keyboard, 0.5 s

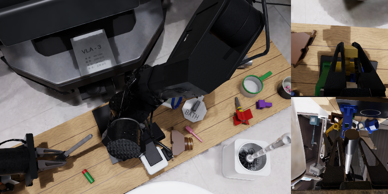R -204 667 96, 81 56 16, -29 16 94, 17. L 5 669 92, 25 86 -45, -87 -1 -50, 12. Camera 912, 0 94 35, 100 0 0

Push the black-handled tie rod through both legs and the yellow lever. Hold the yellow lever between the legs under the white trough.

R> x17 L> a4 f3 w8 x12
